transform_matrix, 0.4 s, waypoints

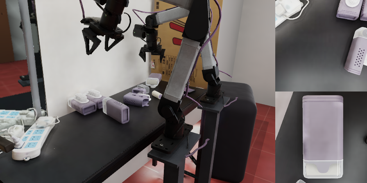R 379 -281 170, 13 -40 -91, -95 -32 1, 90. L 276 282 319, 47 2 -88, 2 -100 -1, 90. Camera -272 868 447, 52 -79 -34, -83 -55 0
right matrix: 0.296 -0.946 0.130 0.379 -0.860 -0.323 -0.395 -0.281 0.416 0.005 -0.909 0.170; gripper: 0.090
left matrix: 0.881 0.023 0.472 0.276 0.015 -1.000 0.020 0.282 0.472 -0.010 -0.881 0.319; gripper: 0.090

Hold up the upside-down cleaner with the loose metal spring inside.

right matrix: 0.273 -0.950 0.149 0.394 -0.867 -0.311 -0.390 -0.331 0.417 -0.023 -0.909 0.074
